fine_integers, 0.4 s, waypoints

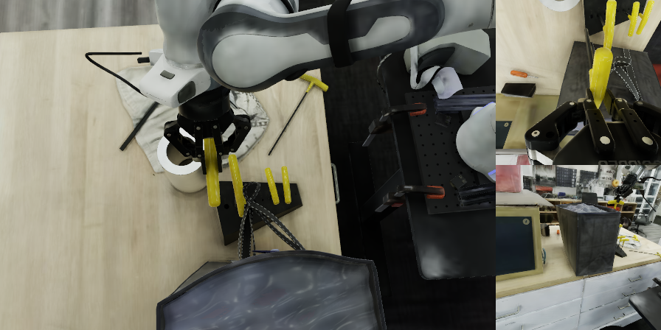R 634 81 340, 2 51 -86, -100 2 -1, 21. Camera 600 324 1131, -3 -28 -96, -99 11 0
63399,8142,33989,-18951,19262,5128,2105

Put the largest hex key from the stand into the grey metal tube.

68552,2125,37852,-13298,23295,3804,0
